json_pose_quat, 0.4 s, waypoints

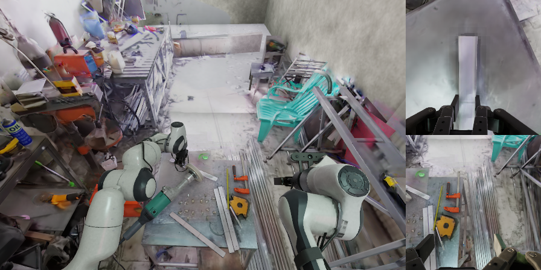R 353 -362 414, 52 0 -85, 0 -100 0, 88. L 727 133 16, -2 0 -100, 90 -44 -2, 27. Camera -75 -44 1107, 70 3 -71, 2 -100 -2
{"right": {"position": [0.353, -0.362, 0.414], "rotation": [0.001, -0.963, 0.002, -0.269], "gripper": 0.088}, "left": {"position": [0.727, 0.133, 0.016], "rotation": [0.006, -0.848, -0.530, 0.009], "gripper": 0.027}}

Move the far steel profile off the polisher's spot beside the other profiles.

{"left": {"position": [0.728, 0.133, 0.025], "rotation": [0.006, -0.850, -0.526, 0.009], "gripper": 0.000}}
